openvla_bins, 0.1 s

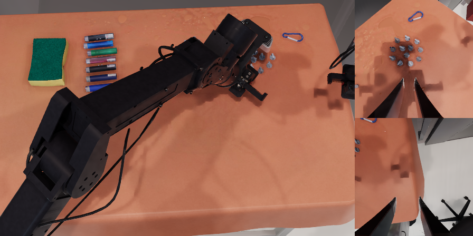R 335 -37 837, 2 27 96, 99 11 -5, 39. L 123 -88 944, 38 -2 92, 72 63 -29, 18. Camera 850, 0 -42 -91

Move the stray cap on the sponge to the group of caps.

128 128 128 128 128 128 126 116 133 115 122 122 129 124
